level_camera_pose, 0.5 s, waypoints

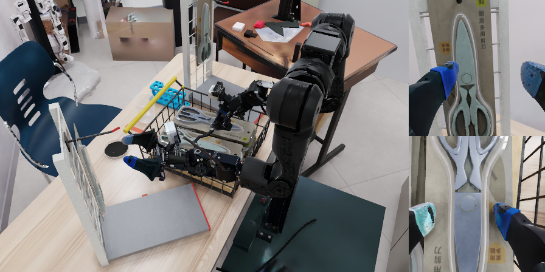R 39 833 870, -58 78 22, 35 0 94, 58. L -187 647 577, -89 -42 -17, -22 7 97, 62. Camera 965, 0 72 69, 100 0 0
R510708467442578522535500594058 L453662394411458483478507597062

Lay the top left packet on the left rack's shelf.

R509709468442579522536500593013 L463670405401486495494512599062
